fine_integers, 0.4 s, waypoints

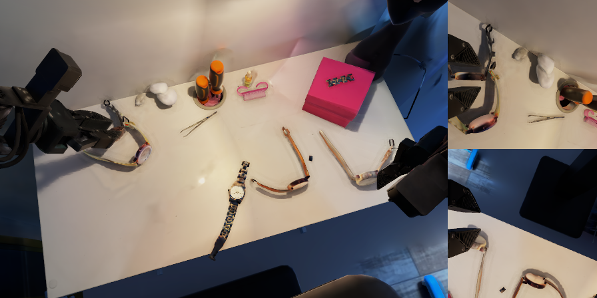R 224 -310 89, -4 10 -99, 93 38 0, 22. L 488 161 44, 17 -48 -86, -91 -41 4, 27. Camera 163 13 698, 33 -9 -94, -27 -96 0
22401,-30950,8862,-17071,-25337,-927,2156,48832,16073,4388,23204,-14900,5953,2728

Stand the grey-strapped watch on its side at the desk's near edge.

22425,-30975,8888,-17045,-25353,-910,2212,48789,16069,2635,23283,-14897,5769,0
